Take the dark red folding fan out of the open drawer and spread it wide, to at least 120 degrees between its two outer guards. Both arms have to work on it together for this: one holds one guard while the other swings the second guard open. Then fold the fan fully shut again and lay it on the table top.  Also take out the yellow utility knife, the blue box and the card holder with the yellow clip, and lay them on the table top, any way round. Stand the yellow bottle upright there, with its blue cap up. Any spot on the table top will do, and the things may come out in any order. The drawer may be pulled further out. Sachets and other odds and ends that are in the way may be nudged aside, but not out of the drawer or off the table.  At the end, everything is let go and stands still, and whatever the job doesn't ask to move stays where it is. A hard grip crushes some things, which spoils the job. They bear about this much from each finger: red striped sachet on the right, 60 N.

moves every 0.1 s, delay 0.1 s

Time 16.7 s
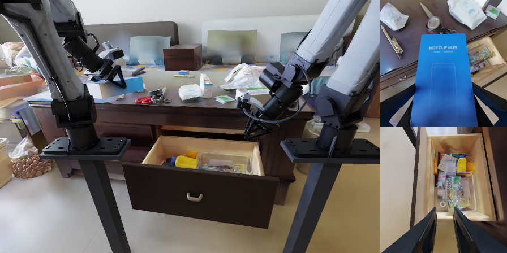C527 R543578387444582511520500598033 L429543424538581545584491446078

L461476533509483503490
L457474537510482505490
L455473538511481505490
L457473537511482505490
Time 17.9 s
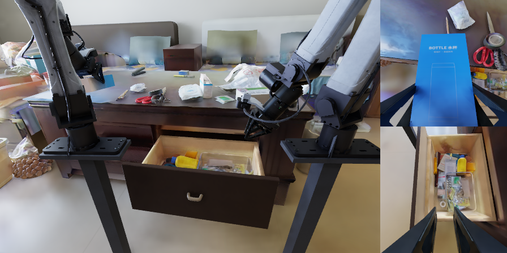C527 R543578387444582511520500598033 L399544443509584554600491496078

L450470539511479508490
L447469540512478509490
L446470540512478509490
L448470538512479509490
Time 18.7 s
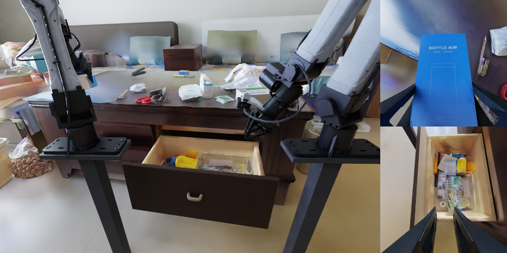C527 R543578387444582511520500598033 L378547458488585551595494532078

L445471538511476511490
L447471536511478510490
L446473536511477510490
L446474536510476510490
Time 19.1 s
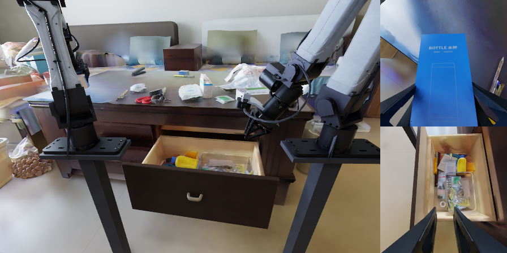C527 R543578387444582511520500598033 L368549466478585548588496548078

L448473533510477510490
L449476531508476510490
L450480528507475509490
L453481525506477509490
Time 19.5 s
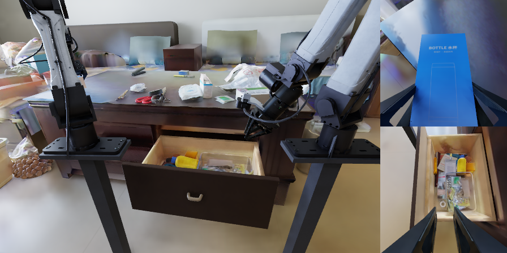C527 R543578387444582511520500598033 L356552476467583544577497563078

L455487523506478509490
L456491521505480508490
L457491521505481508490
L461494518505485508490
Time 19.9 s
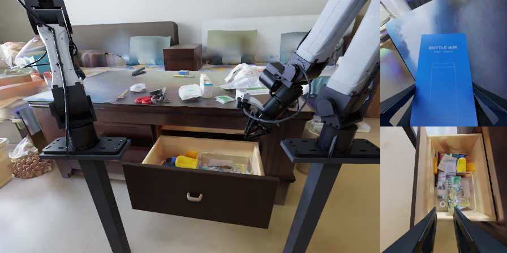C527 R543578387444582511520500598033 L347558484460583538567498574078

L466494512505489508490
L470491508505492508490
L472493506504493508490
L474493505504494507490
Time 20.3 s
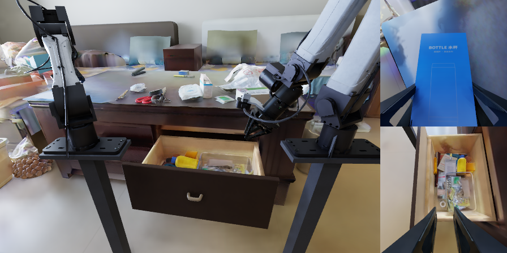C527 R543578387444582511520500598033 L343561487457582537563498577078

L477496504503494507490
L479498502503495506490
L479500501503495506490
L480502501503495506490
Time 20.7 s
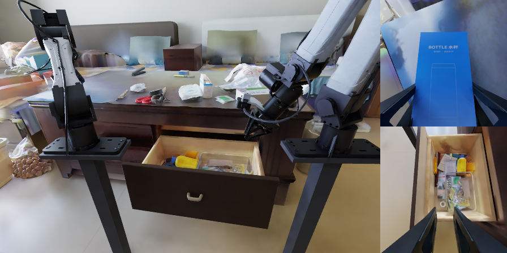C527 R543578387444582511520500598033 L342563488456582537563499578078

L480503501503495506490
L481505500503495505490
L481505499502495505490
L482504499502495505490
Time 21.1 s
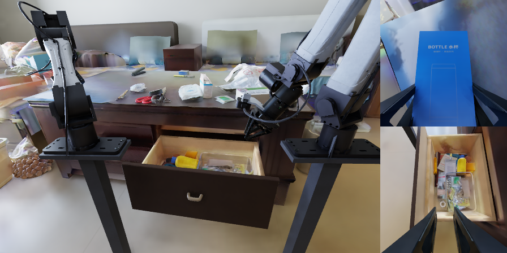C527 R543578387444582511520500598033 L341563489455581538563499578077

L482504499502495505490
L482504499502495505490
L482504499502495505490
L482504499502495505490
L482504499502495505490
L484504499502496504490
L488504498501497502490
L492504496
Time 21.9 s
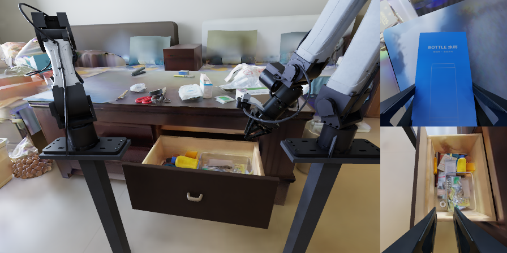C527 R543578387444582511520500598033 L338564490450578539561499579077

L497504495
L500504495
L500504495
L500504495
L500504495
L500504495
L500504495
L500504495
L500504495
L500504495
L500504495498500499522
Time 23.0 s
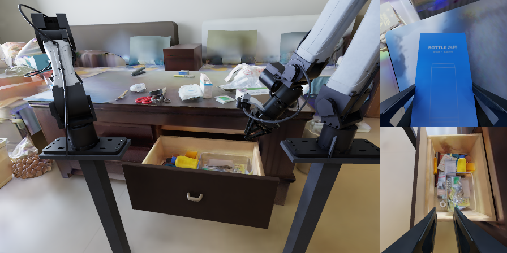C527 R543578387444582511520500598033 L337564490450577539560499580077

L500504495498500499522
L501502495498500499516
L500500500500500500500
L500500500500500500500
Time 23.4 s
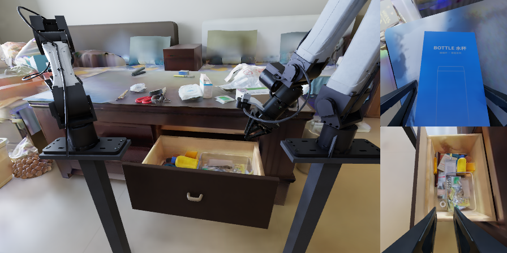C527 R543578387444582511520500598033 L334566489449577539558497582098

hold
L503500499
L505500498497501500500
L506500497496502500500
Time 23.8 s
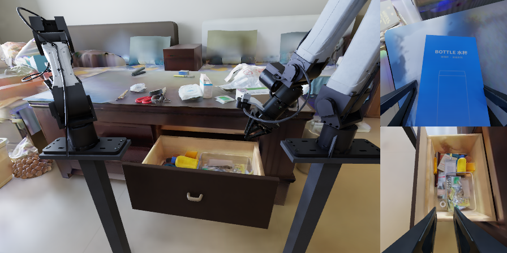C527 R543578387444582511520500598033 L333566490449575541557494582098

L506500497496502500500
L506500497496502499500
L506501497496502499500
L508492500496502499500
L510484503496501500500
L510471504497501500500
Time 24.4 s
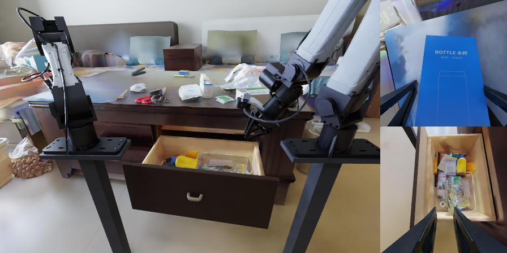C527 R543578387444582511520500598033 L333566490449576540557495582098

L511458505
L513440505499504501500
L514426505501507502500
L526431494500515505500
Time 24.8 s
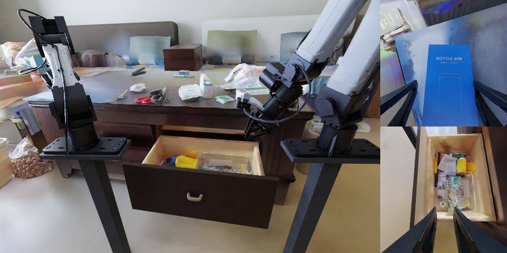C527 R543578387444582511520500598033 L332556490448577537557498582098

L539436484499522506500
L548437479501526508500
L536434496508522508500
L532435505513522509500
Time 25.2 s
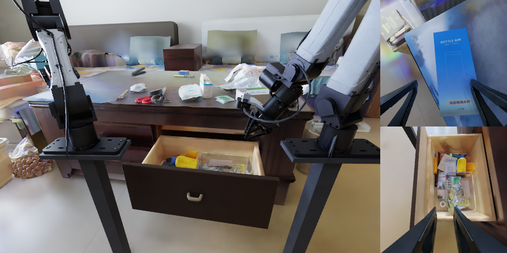C527 R543578387444582511520500598033 L341552477453582534568509572098

L529440511514521509500
L538445501512523508500
L542440499513526509500
L539438501515524509500
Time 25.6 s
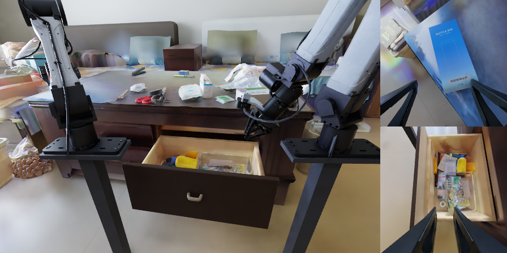C527 R543578387444582511520500598033 L348551471456581540578512561098

L540436501516525510500
L542439501516527511500
L541446500514525509500
L543447499513526509492
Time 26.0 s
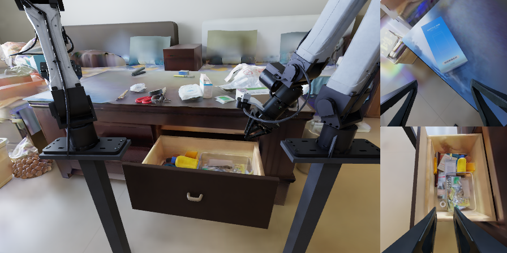C527 R543578387444582511520500598033 L357546464461578548587515546098

L545448498514527510492
L544452497513525509495
L546452496513526509495
L548453497513528509495
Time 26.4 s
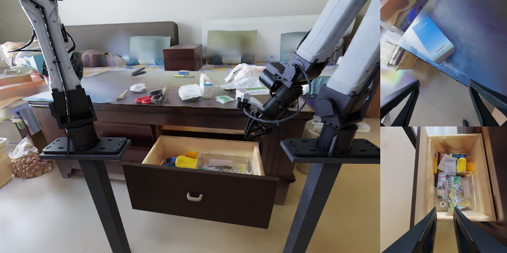C527 R543578387444582511520500598033 L365543457466577554593520531088

L547456498513526508500
L550458496513527508495
L553459496513528508495
L551462496512527508500
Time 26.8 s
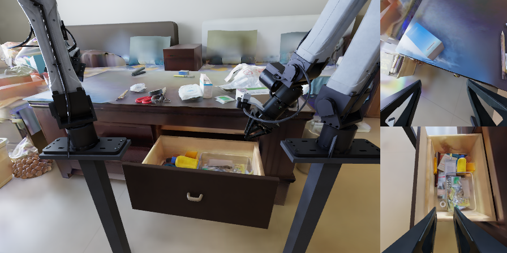C527 R543578387444582511520500598033 L374541451473575560596524513082

L553463496512528508494
L555465493511529508494
L553469493510527506500
L556471491510527506495
